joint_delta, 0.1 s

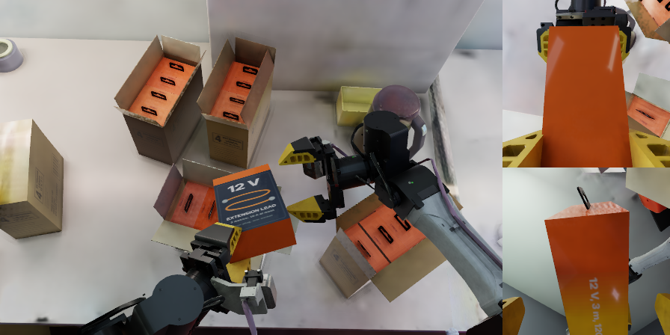R joints 28 105 99 -19 -71 104, 322 41 373, -19 97 -13, -58 -22 -79, 92. L joints -53 50 77 -47 -17 53, 195 130 420, 77 -55 -32, -53 -26 -81, 50. Camera -1 129 1022, 48 -3 -87, 0 -100 3

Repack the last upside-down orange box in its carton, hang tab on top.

R527503515487504492501 L499499499496494498480
